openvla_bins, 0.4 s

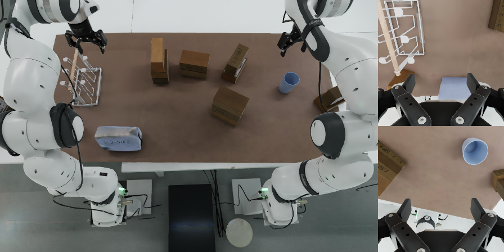R 422 -295 970, 2 55 83, 97 -23 12, 88. L -409 -311 1010, 1 52 86, 100 -2 0, 88. Camera 1135, -1 -37 -93

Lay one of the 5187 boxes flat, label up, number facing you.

98 146 138 128 109 107 255 128 128 128 128 128 128 254
